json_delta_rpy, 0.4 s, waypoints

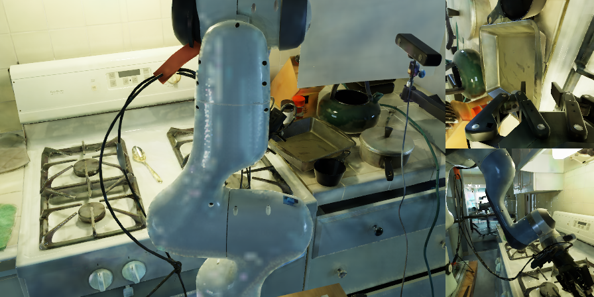R 535 -309 65, 19 -68 -70, -19 68 -71, 46. Camera -505 152 769, 81 -23 -54, -27 -96 0

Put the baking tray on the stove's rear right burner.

{"arm": {"position": {"x": 10.4, "y": -27.3, "z": -31.3}, "rotation": {"roll": 0.2, "pitch": 0.0, "yaw": 0.3}}}
